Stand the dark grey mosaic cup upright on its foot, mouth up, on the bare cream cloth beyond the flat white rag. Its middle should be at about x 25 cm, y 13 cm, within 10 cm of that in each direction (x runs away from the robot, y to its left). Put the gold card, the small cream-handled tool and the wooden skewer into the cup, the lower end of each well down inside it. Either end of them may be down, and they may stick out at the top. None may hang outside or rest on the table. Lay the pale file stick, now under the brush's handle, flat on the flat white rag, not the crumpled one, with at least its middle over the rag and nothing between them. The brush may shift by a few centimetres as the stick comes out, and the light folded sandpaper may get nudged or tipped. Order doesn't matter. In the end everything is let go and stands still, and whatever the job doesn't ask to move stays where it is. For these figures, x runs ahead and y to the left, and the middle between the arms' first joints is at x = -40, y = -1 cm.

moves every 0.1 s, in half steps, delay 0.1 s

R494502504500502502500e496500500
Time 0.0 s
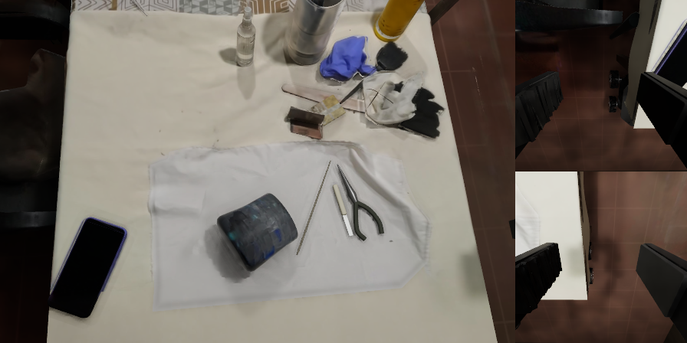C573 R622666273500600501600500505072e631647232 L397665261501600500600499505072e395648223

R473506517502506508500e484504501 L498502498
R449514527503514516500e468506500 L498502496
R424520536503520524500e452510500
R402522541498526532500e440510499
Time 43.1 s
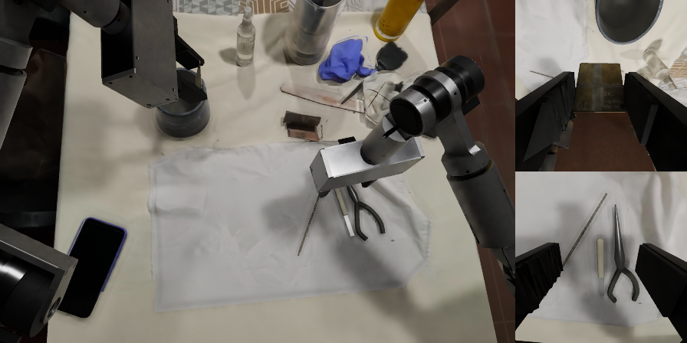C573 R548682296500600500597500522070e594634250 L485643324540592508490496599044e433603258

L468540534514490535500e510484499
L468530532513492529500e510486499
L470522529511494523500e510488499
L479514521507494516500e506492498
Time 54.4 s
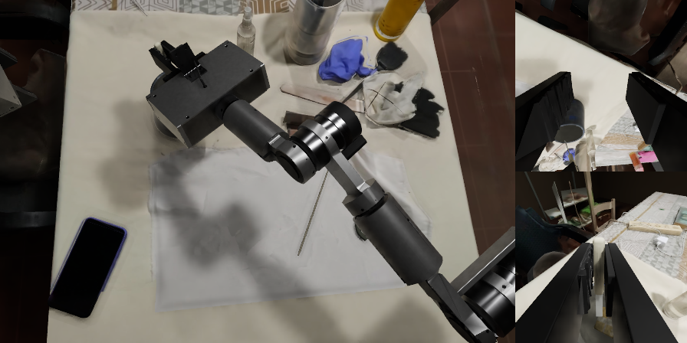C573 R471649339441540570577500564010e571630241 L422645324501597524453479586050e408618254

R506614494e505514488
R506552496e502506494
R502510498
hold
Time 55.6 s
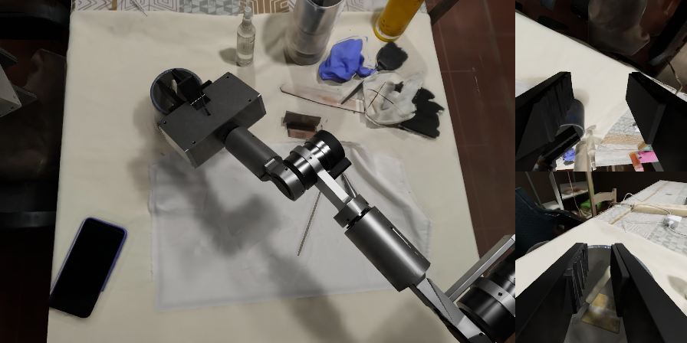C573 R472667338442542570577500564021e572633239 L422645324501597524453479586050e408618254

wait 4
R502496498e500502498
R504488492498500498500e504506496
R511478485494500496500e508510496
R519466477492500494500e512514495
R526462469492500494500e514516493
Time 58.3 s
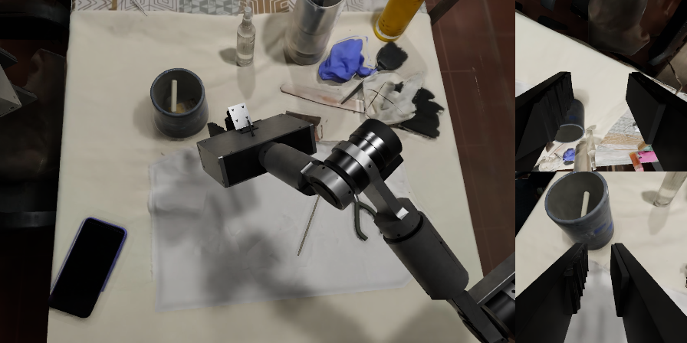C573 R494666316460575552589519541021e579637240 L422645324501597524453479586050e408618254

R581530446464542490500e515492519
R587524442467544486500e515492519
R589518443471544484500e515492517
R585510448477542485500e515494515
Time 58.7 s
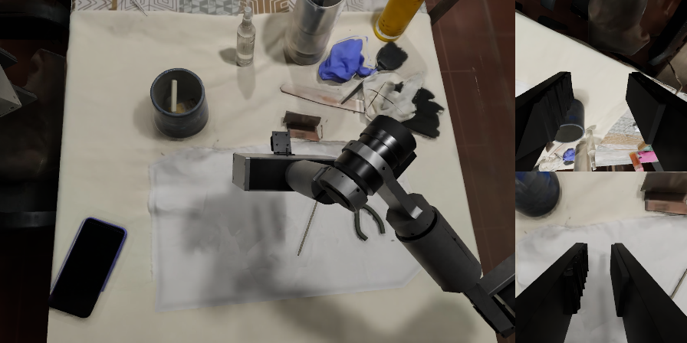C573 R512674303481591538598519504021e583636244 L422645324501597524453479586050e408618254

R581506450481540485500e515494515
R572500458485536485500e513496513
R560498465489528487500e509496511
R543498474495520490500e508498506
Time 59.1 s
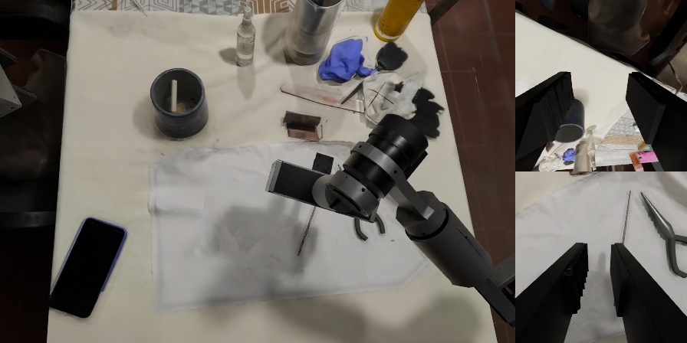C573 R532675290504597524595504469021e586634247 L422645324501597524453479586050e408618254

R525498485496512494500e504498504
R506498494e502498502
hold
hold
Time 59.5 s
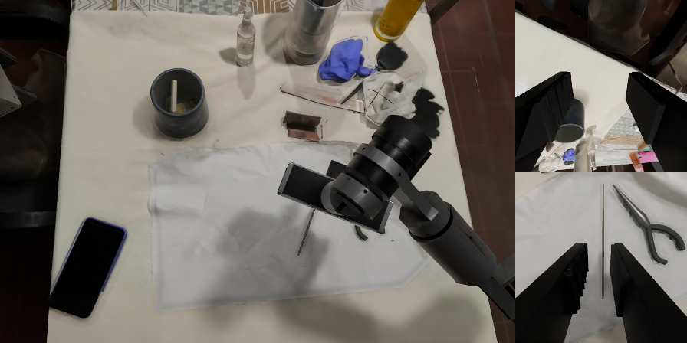C573 R536675288509597521592500462021e587634248 L422645324501597524453479586050e408618254

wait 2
R504522506492498502500e508502500
R509570513474498509500e522506503
R515602513463500514500e534508506
R516586507469502512500e528506503
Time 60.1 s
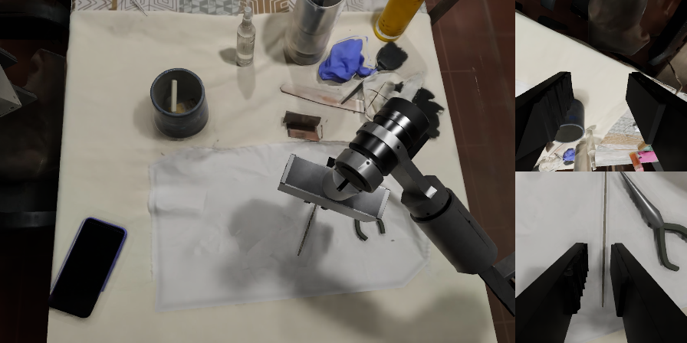C573 R537684289505599509593499463021e589634248 L422645324501597524453479586050e408618254

R510536503486502505500e512504501
R506506500
hold
hold
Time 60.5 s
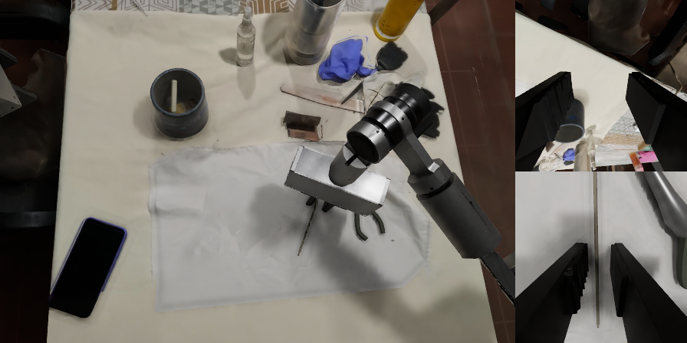C573 R539692290501600499593499462021e592635249 L422645324501597524453479586050e408618254

hold
R500502500500500500495
R500504500500500500495
R500504500500500500495
R500504500500500500495
R500504500500500500495
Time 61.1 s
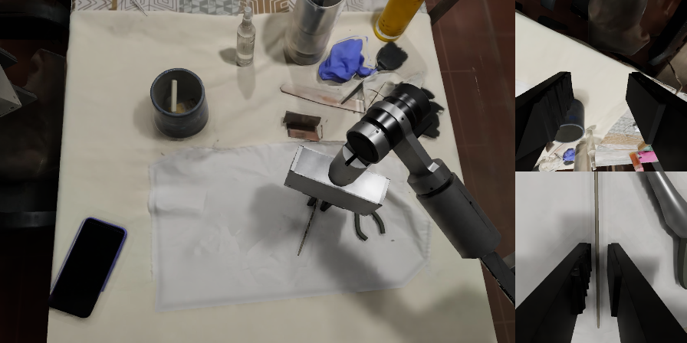C573 R539692290501600499593499462015e592635249 L422645324501597524453479586050e408618254

R500502500500500500495
R500500500500500500495e494506492
R500500500500500500495e494506492
R500502498500500500495
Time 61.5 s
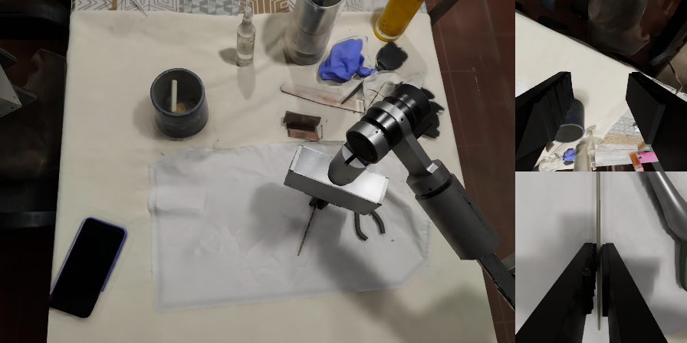C573 R539693291501600500593499463004e592636248 L422645324501597524453479586050e408618254

hold
hold
hold
R491480512508494502500e500498502
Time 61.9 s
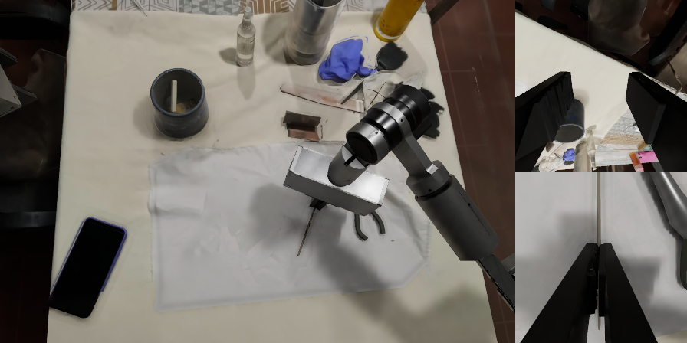C573 R539693290501600500593499463002e591635248 L422645324501597524453479586050e408618254

R470426534526480505509e497486514
R451370552542466508500e495472526
R443344549550460509500e494466530
R450352531548464506500e495468528
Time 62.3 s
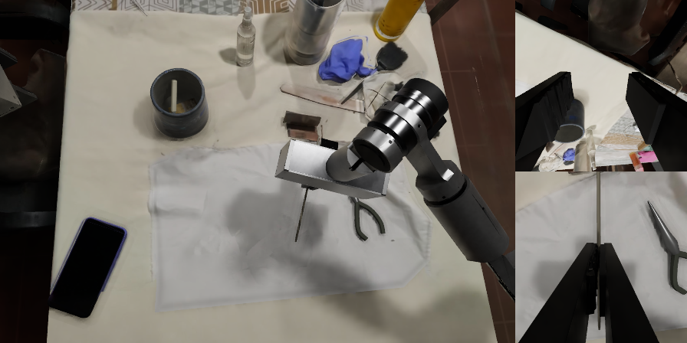C573 R531674297494598521598510481003e591632251 L422645324501597524453479586050e408618254

R467402514534476504500e497478518
R488460505514490503500e500492506
R498494500
hold
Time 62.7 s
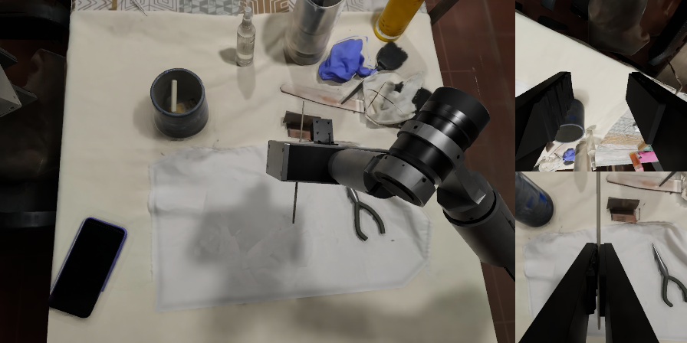C573 R525657301487591538599515498003e590628254 L422645324501597524453479586050e408618254

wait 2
R496498504e498500500
R481494513504494504500e494500498
R463490526508488508500e490502493
R446488537511484511500e482502491
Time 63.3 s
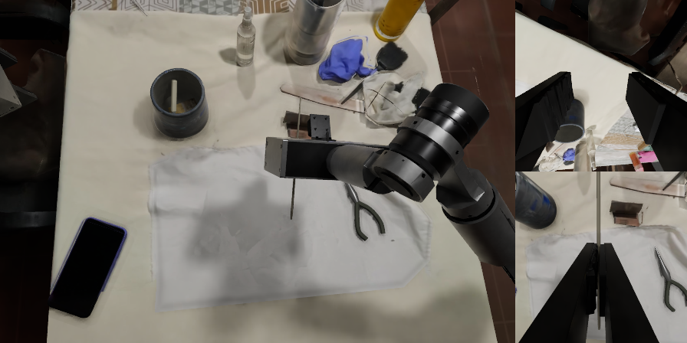C573 R523656303484590540599517502003e589628254 L422645324501597524453479586050e408618254

R431484547515480513500e477502487
R425480552519478515500e473502485
R423476556521476513500e473502485
R421474562525476511500e469500482
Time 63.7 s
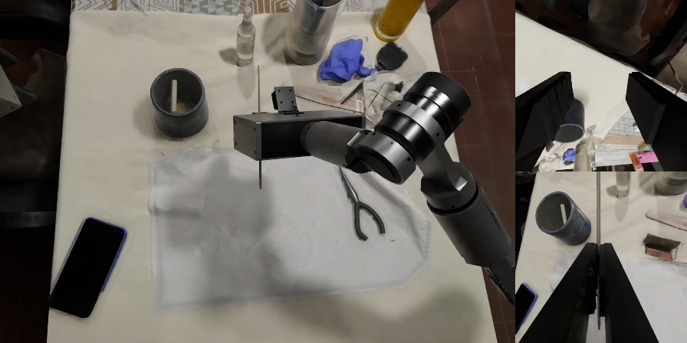C573 R507652314468582548595525520003e584629251 L422645324501597524453479586050e408618254

R425476562529476512500e469502478
R427474558532476510500e469502476
R433478555532480506500e467500478
R441482547532482502500e469500478
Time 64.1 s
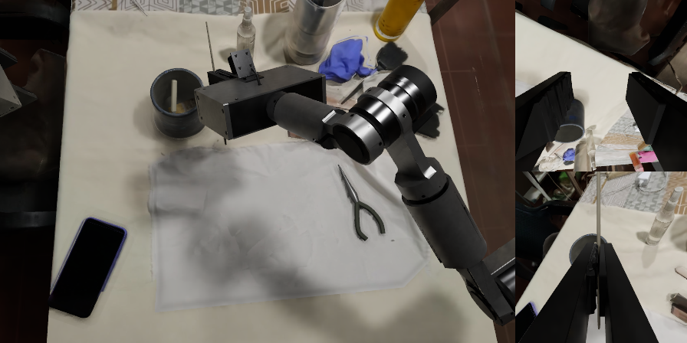C573 R493646327454568557588525541003e579629248 L422645324501597524453479586050e408618254

R444484541534482502500e471500478
R450486533532486500500e475500479
R461492524526488497500e477498481
R463492516524490497500e479498483
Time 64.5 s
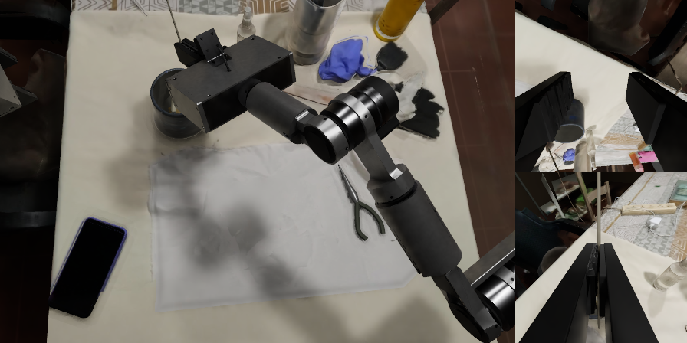C573 R479641338445550567580511559002e572629243 L422645324501597524453479586050e408618254

R471494511520492497500e485500485
R480498505516494497500e489500489
R488500503508498498500e494500494
R494502500e496498498
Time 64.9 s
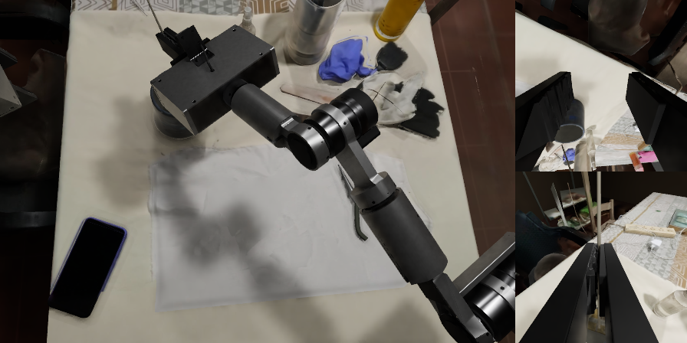C573 R474639340442542570577501563002e569629240 L422645324501597524453479586050e408618254

hold
hold
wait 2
R498528502e502506496
R496592504e505516488
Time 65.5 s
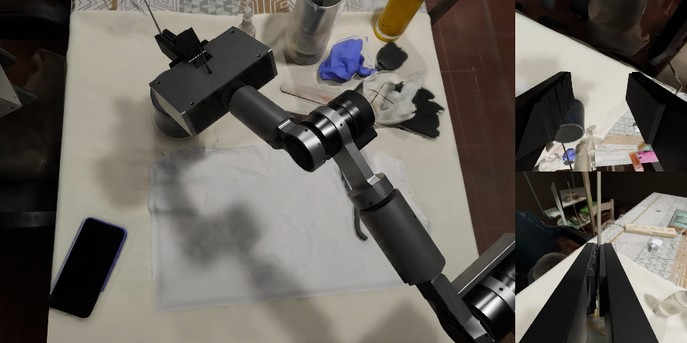C573 R473640340442541570577500564002e569629239 L422645324501597524453479586050e408618254

R502644500e507522482
R506618494e505518484
R504556494e502508492
R500510498
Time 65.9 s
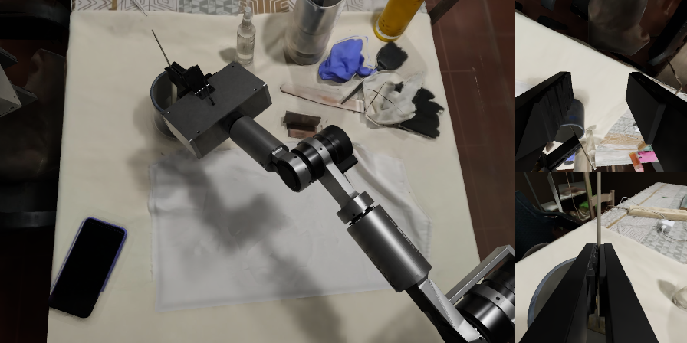C573 R474663340442542570577500564002e570632237 L422645324501597524453479586050e408618254

hold
hold
hold
R500500500500500500534
R500500500500500500534
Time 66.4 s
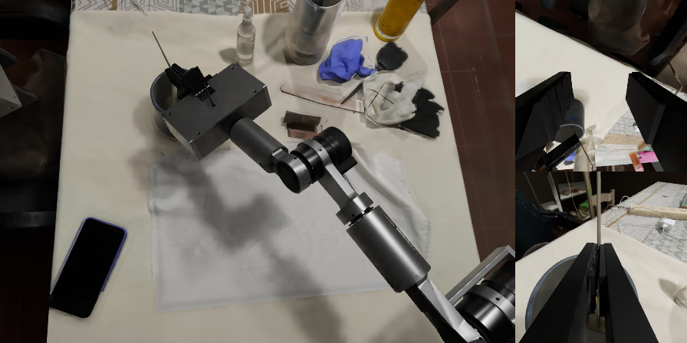C573 R474664340442542570577500564014e570632237 L422645324501597524453479586050e408618254

R500500500500500500510
hold
hold
hold
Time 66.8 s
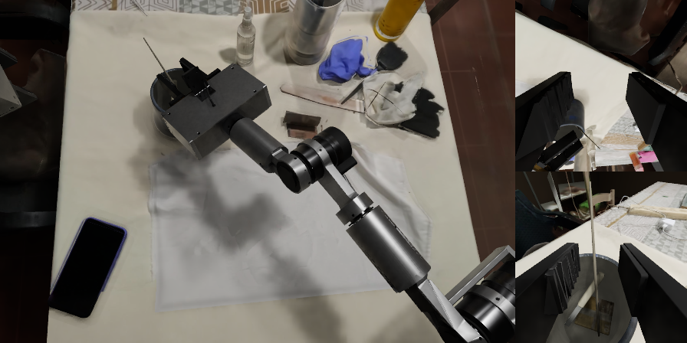C573 R474664340442542570577500564037e570632237 L422645324501597524453479586050e408618254

hold
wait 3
R500496498e500502498
R505486490498498498500e500506494
R511474483494498496500e501510486
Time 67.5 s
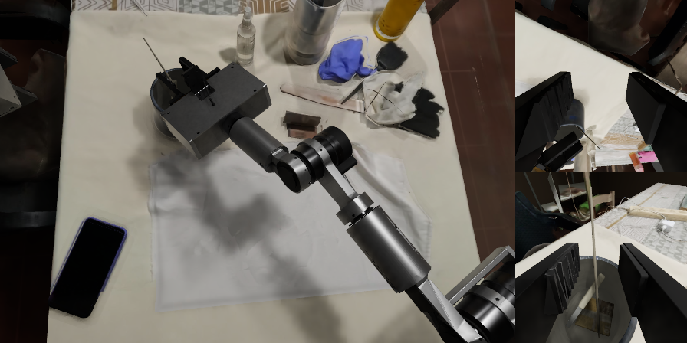C573 R474662340442542570577500564037e570633236 L422645324501597524453479586050e408618254

R521464479492498494500e497512482
R533460478492498494500e497514478
R543462478492500494500e499514478
R549470479492502494500e499514478
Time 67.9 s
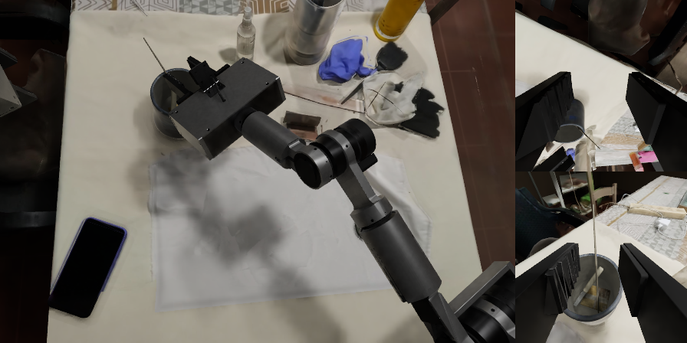C573 R479655335443549566576500565037e569635232 L422645324501597524453479586050e408618254

R543476484494504496500e499510482
R529488489496502498500e499506490
R510496497e500502496
hold
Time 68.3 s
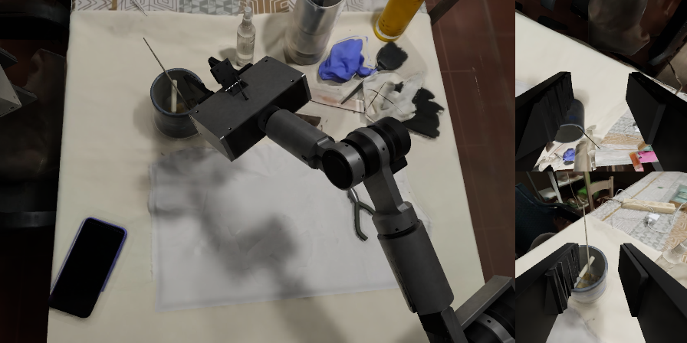C573 R487650332446553565577499564037e569637229 L422645324501597524453479586050e408618254

hold
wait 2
R506506502498498498500e504498506
R523528511494494492500e517498521
R549552525493488484500e534498540
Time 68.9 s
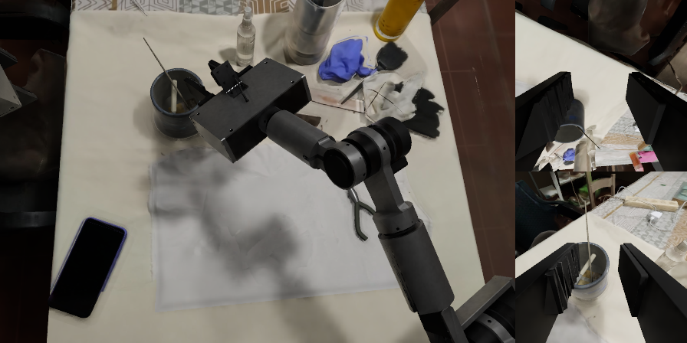C573 R488652332445555563576500566037e571637231 L422645324501597524453479586050e408618254

R574568534489482479500e553496555
R596572537487478477500e567492564
R614566540487474479500e577488566
R622554536487474485500e581482562
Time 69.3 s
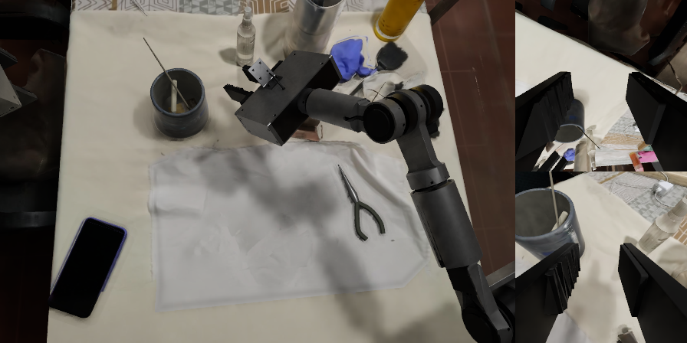C573 R504667338446568549564495577037e582636241 L422645324501597524453479586050e408618254

R626536533486476491500e585480558
R619518526490478495500e582476550
R605502521494482500500e572478538
R579496516496488502500e553482525
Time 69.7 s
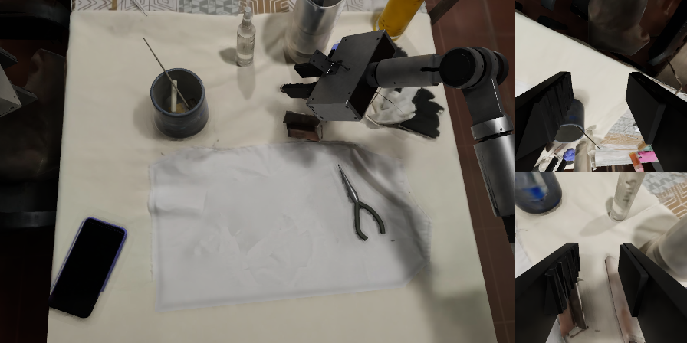C573 R529674343442575532547498588037e598632253 L422645324501597524453479586050e408618254

R550496511498494502500e531488516
R520498507e512496505
R504498502
hold
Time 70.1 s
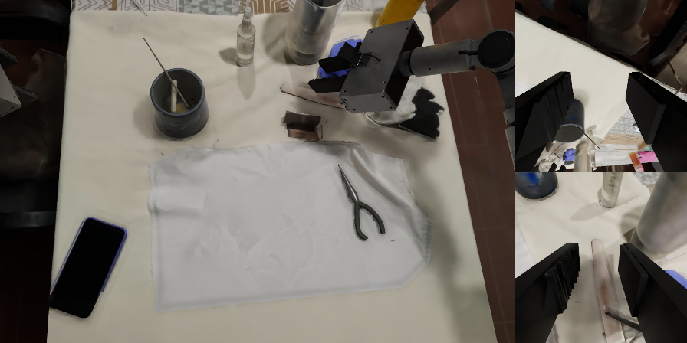C573 R538674345440575529544500590037e605629256 L422645324501597524453479586050e408618254

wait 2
R494522506e496498502
R481568515500502502500e484494501
R477602511e476492501
R482588499498502500500e480494501
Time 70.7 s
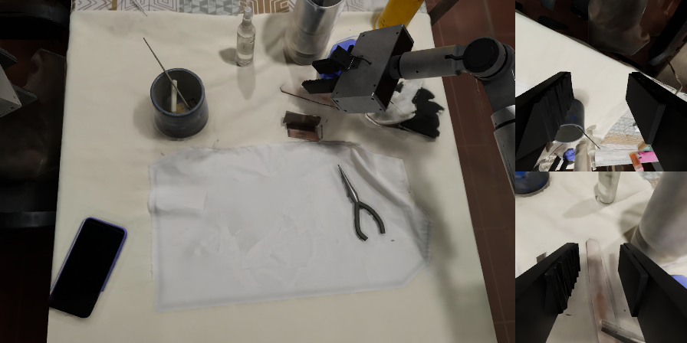C573 R536683347440574530544500590037e603629256 L422645324501597524453479586050e408618254

R492534496e492498500
R496506498
hold
hold
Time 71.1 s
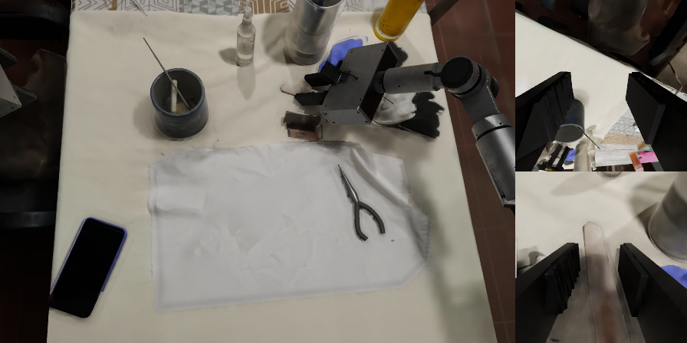C573 R534691347441575530545500589037e601628256 L422645324501597524453479586050e408618254

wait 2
R500502500500500500495
R500504500500500500495
R500504500500500500495
R500504500500500500495
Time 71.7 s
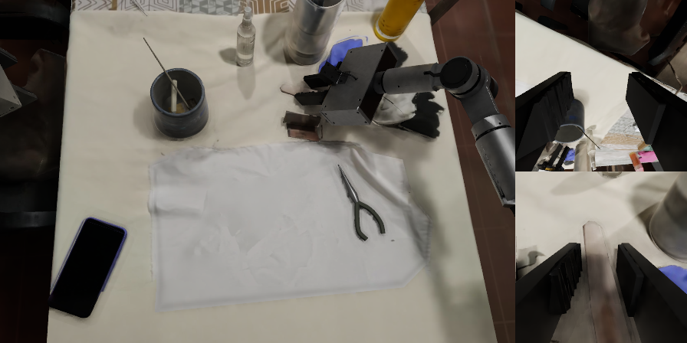C573 R534691347441575530545500589032e601628256 L422645324501597524453479586050e408618254

R500506500500500500495
R502504500500500500495
R500502498500500500495
R500500500500500500495
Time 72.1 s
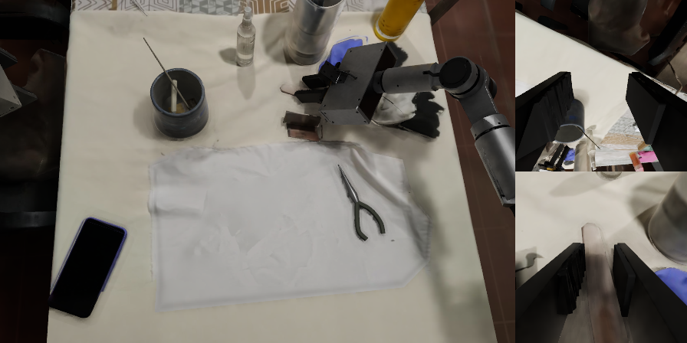C573 R534691347440574530545500589025e601628256 L422645324501597524453479586050e408618254

R500500500500500498495
R500502500500500500495
R500502500500500500495
R502500500498500500495
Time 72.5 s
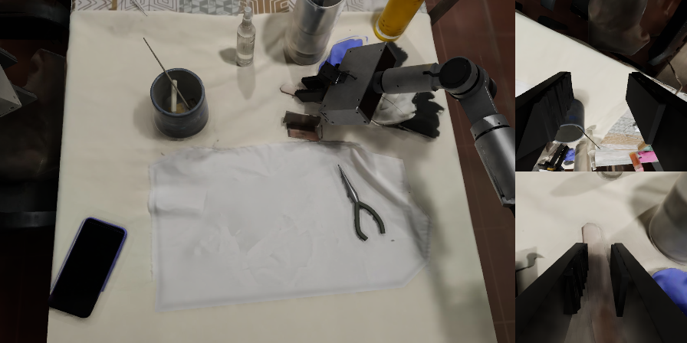C573 R534691347440574530545500589021e601628256 L422645324501597524453479586050e408618254

R500500500500500500495
R500500500500500500509
hold
hold
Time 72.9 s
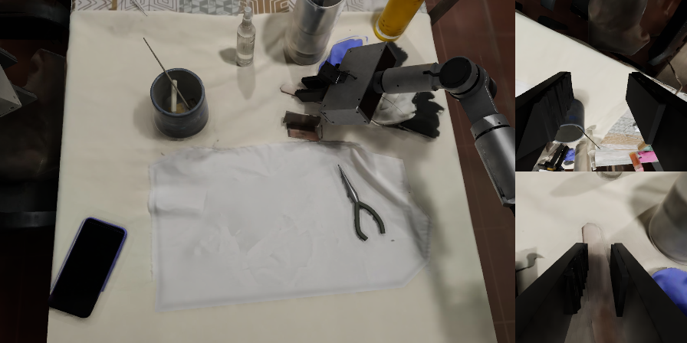C573 R534691347440574530545500589021e601628256 L422645324501597524453479586050e408618254

hold
hold
R490494503500504500500
R482486505500508500500
R478482505500508500500
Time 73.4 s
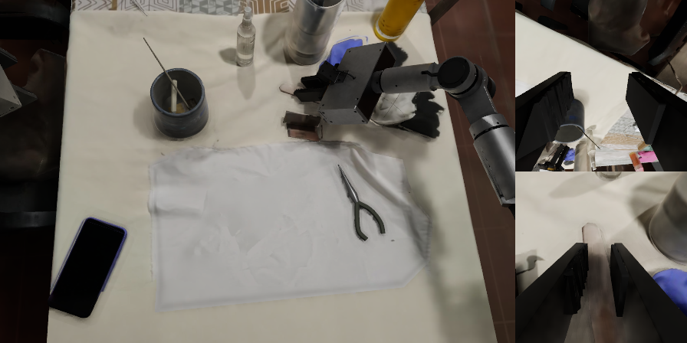C573 R533691347441575531547501588021e600628256 L422645324501597524453479586050e408618254

R486490503
R484494503500506500500
R476496505500510500500
R472496505500510500500
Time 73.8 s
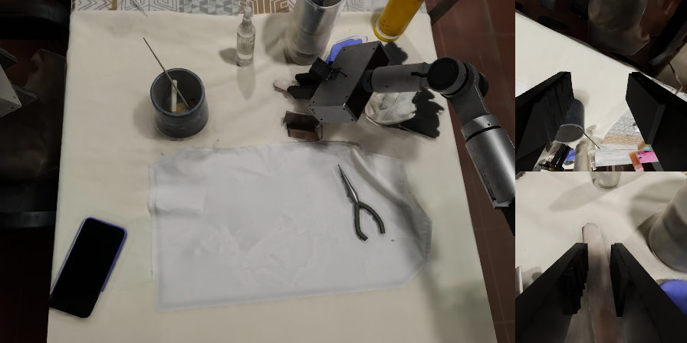C573 R529690348443575534552501586021e598628255 L422645324501597524453479586050e408618254

R474496503500510500500
R484484499
R490476493
R494474492
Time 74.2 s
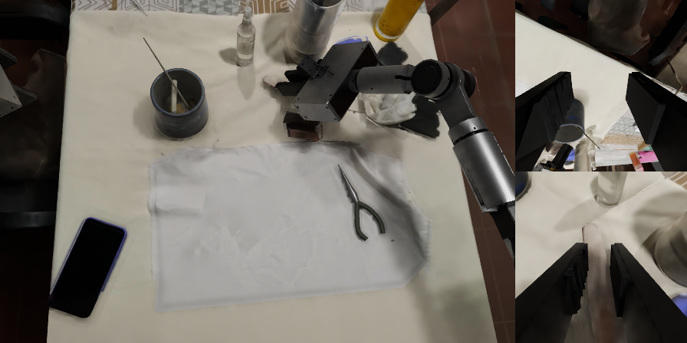C573 R524686349445575537556501583021e595629254 L422645324501597524453479586050e408618254

R494476492
R494476492
R496474492
R496474492
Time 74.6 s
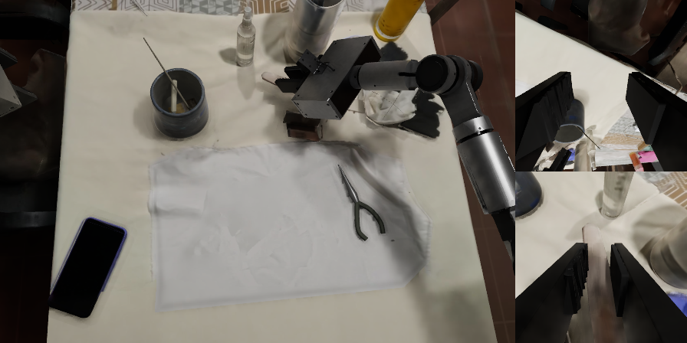C573 R523681347445575537557500583021e595630253 L422645324501597524453479586050e408618254

R496476492
R497474490e490506491
R497476490e490506491
R496474492
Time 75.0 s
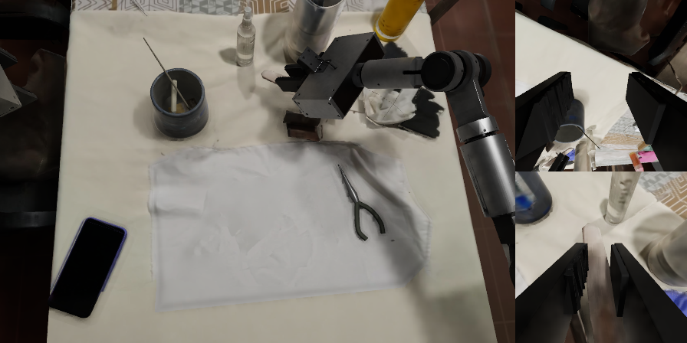C573 R523676345445575537556500583021e595631252 L422645324501597524453479586050e408618254

R496474492
R498486496
hold
hold
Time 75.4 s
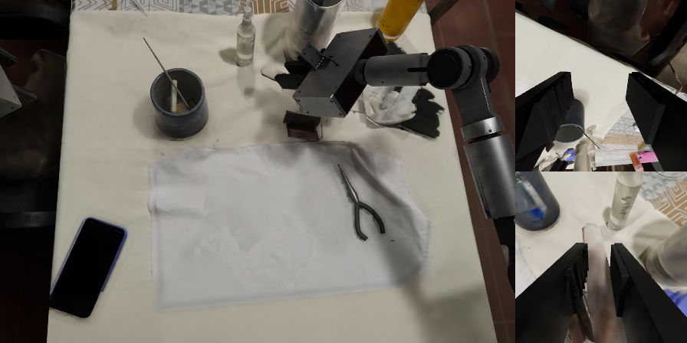C573 R522671344445574538556500583021e594632251 L422645324501597524453479586050e408618254

hold
R495508490500502498500e497510490
R482528461500500496500e490528469
R466552424500500494500e481550441
R455558398500502494500e474564417
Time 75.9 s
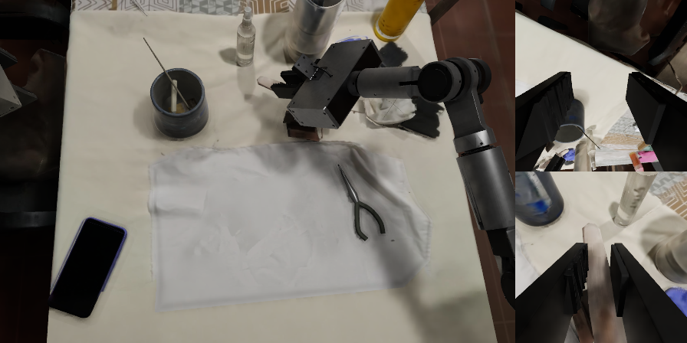C573 R520675338447575538557499582021e592636246 L422645324501597524453479586050e408618254

R448556375500502496500e469566394
R453540369500506500500e470560384
R457522372500510504500e470550380
R472508392498510506500e474534392
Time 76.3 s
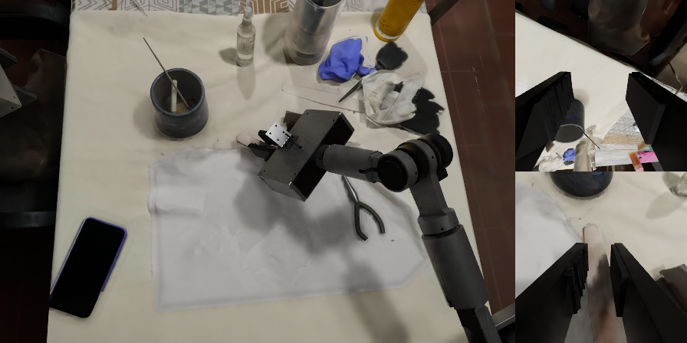C573 R511684316450576540560497580021e587648228 L422645324501597524453479586050e408618254

R478494417498510506500e478520415
R489494451500508504500e487510447
R495498480e495504478
R500500494
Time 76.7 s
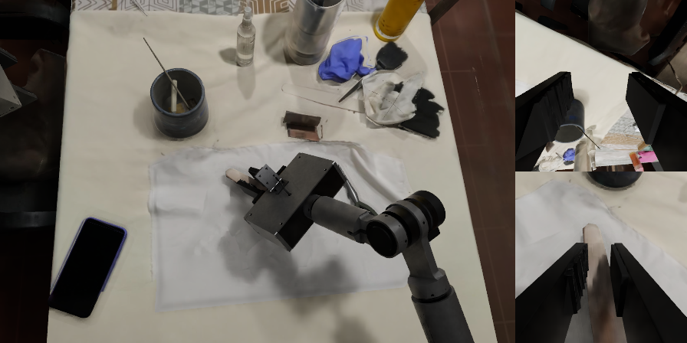C573 R506684298450575543565500576021e583653210 L422645324501597524453479586050e408618254

hold
hold
hold
R500512502e502500500
R500532500e506504494
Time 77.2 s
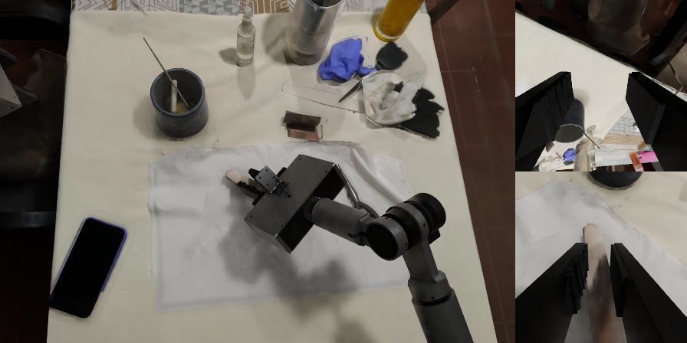C573 R506684298450575544565500576021e583653209 L422645324501597524453479586050e408618254

R500536498e506504492
R500520498e502502496
R500506500
hold
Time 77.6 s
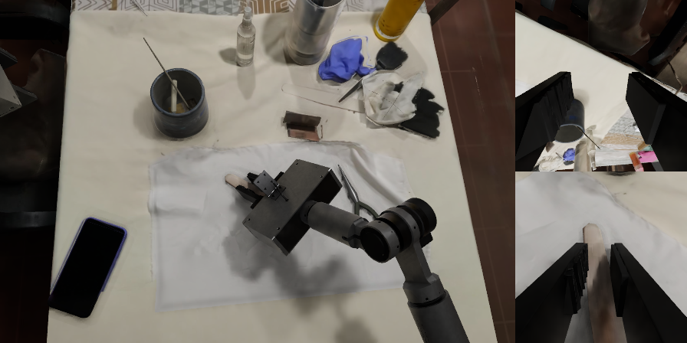C573 R505689298450575543565500576021e583653208 L422645324501597524453479586050e408618254

hold
hold
hold
R502500500500500500516
R502500500500500500516
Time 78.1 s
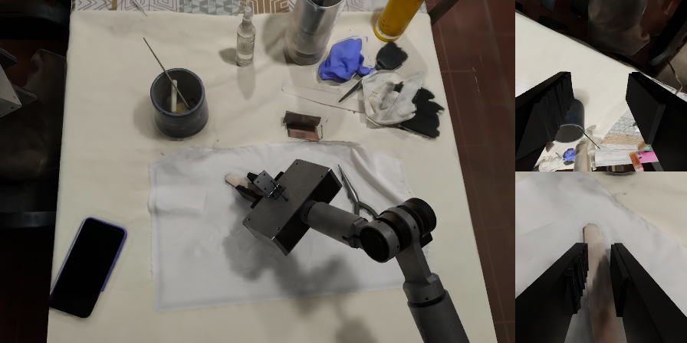C573 R505690298450575543565500576027e583653208 L422645324501597524453479586050e408618254

hold
hold
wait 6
R500478498e496498506
R504432496e489492513
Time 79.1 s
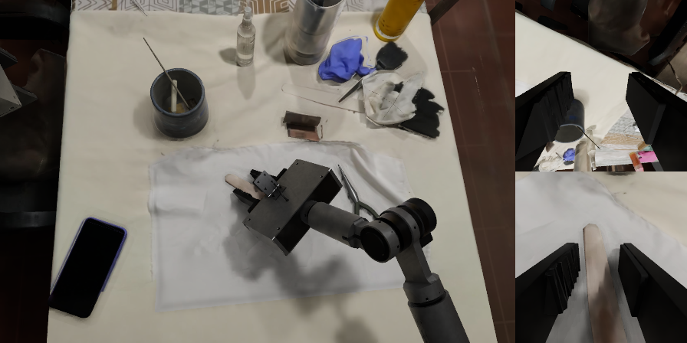C573 R506689297450575543565500576037e583653208 L422645324501597524453479586050e408618254

R510402495e485490521
R508418494e489490517
R504464498e496496508
R500492500
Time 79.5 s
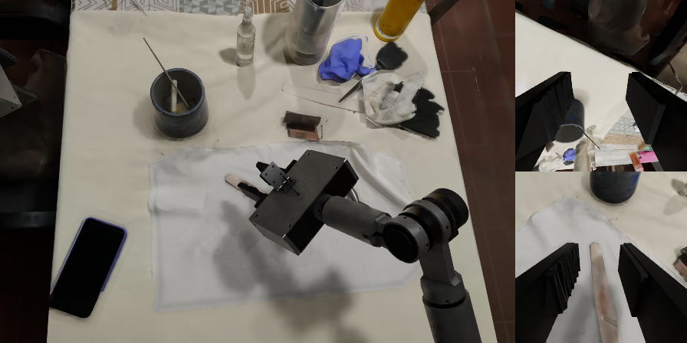C573 R507673296450575544565499576037e582652211 L422645324501597524453479586050e408618254

hold
hold
hold
hold
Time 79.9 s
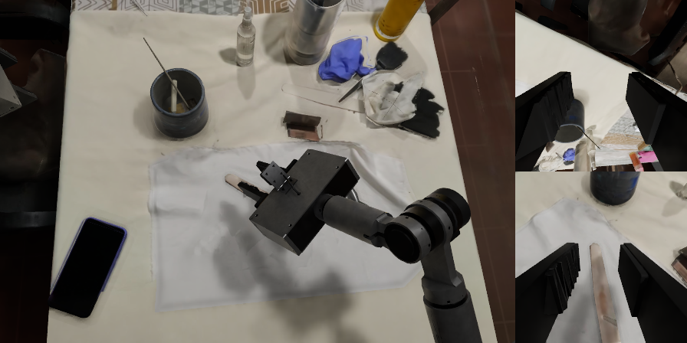C573 R507673296450574544565499576037e581652211 L422645324501597524453479586050e408618254

hold
hold
hold
hold
